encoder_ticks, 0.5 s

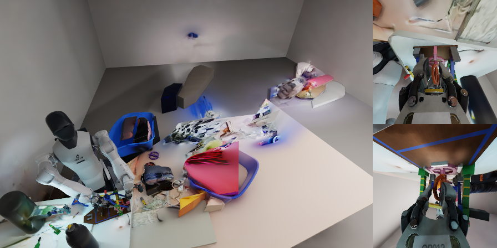R joints -160 97 120 -77 -140 7 0, 510 124 124, 34 61 -72, -89 46 -2, 20. L joints -21 -88 97 -57 -153 48 -40, 530 258 139, -3 -15 -99, 98 -20 0, 20. Camera 1532 217 1658, -66 42 -62, 53 85 0
232,3147,3416,1167,453,2124,2044,20,1811,1046,3148,1395,310,2595,1589,20

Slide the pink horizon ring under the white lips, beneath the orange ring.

224,3161,3394,1213,458,2168,2042,22,1811,1046,3148,1395,310,2595,1589,21
